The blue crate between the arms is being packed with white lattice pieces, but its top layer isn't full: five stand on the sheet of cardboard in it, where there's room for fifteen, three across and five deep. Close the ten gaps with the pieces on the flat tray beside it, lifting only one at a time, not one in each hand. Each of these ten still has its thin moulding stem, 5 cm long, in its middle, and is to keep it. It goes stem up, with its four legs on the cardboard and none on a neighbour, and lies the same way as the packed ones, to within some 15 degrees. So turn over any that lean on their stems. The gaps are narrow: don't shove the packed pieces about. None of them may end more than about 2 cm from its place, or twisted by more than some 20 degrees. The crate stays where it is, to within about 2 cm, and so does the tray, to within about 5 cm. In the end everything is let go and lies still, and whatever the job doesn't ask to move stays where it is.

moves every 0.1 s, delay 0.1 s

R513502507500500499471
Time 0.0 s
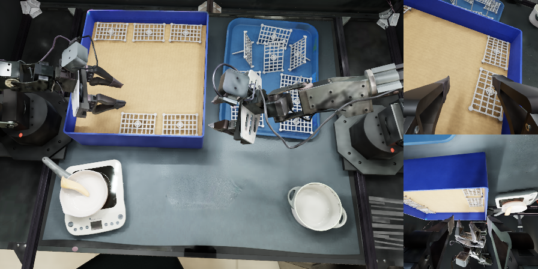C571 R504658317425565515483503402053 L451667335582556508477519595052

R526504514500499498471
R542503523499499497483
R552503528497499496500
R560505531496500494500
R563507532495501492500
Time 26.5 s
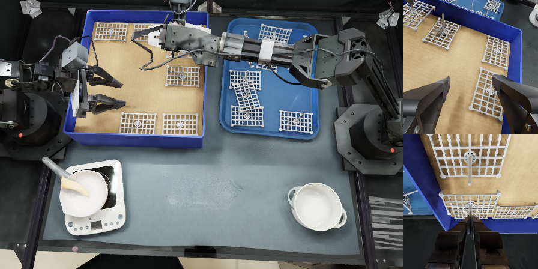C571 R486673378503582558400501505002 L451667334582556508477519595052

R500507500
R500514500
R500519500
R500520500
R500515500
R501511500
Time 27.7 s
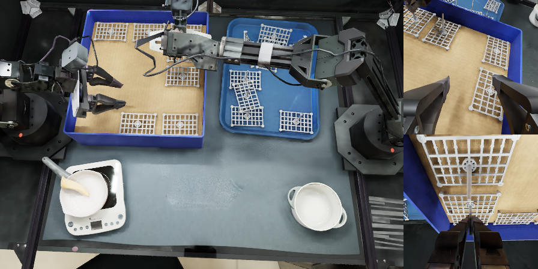C571 R486678378502582558400500505014 L451667334582556508477519595052

R500487497500500500516
R500471494
R502448488
R503430484500498501500
R517432477499496502500
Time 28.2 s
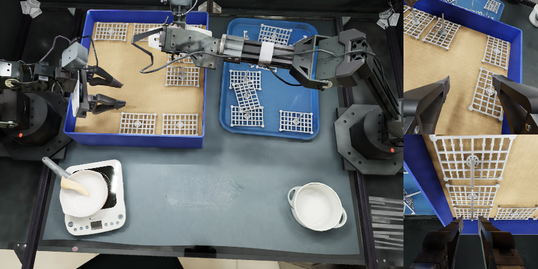C571 R487667375505582558400503505023 L451667334582556508477519595052

R530444473498494502500
R541467472498492502500
R546486473498492501500
R549503474497491500500
R552512473496491500500
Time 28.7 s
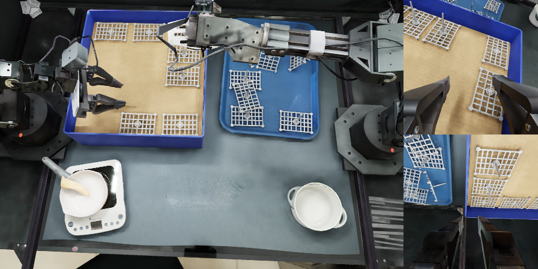C571 R504654364498583556400501494023 L451667334582556508477519595052

R556518471496490500500
R560521470496489499500
R563525468496488499500
R566527468496487499500
R567528467496487498500
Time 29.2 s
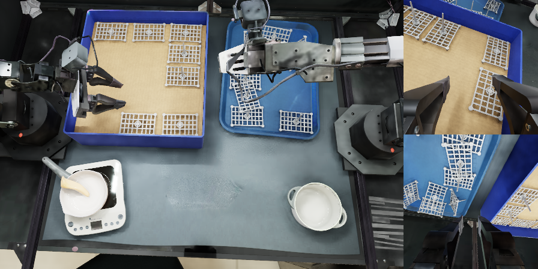C571 R533663349488586550403500476023 L451667334582556508477519595052

R567529466495488498500
R567531467496489497500
R567532468496489497500
R559535471497492497500
R552537475498494497500
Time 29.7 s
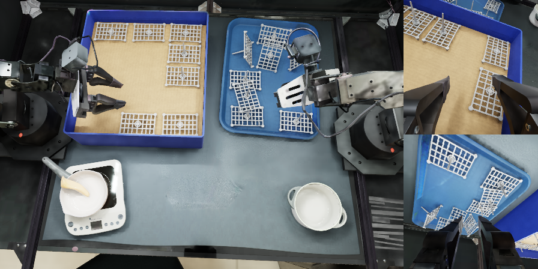C571 R558672336481588544408499462023 L451667334582556508477519595052

R534539483499497497500
R520540491500498497500
R510529497500499496500
R506517500500499496500
R504509500501500496500
